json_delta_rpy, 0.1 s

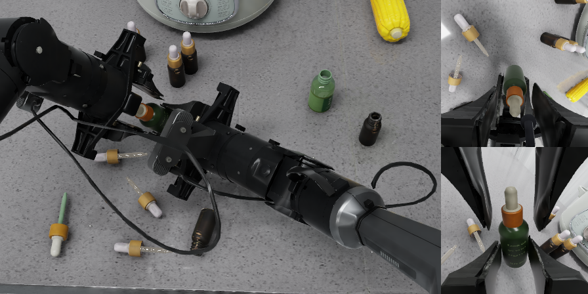R 415 81 70, 59 72 -37, 79 -43 44, 31. L 404 104 114, 30 -38 -88, 81 -38 44, 40. Camera 11 -15 690, 51 4 -86, 3 -100 -2

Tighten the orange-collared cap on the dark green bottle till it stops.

{"right": {"grip": 0.21}, "left": {"rotation": {"roll": 0.6, "pitch": -0.3, "yaw": -0.6}, "grip": 0.32}}
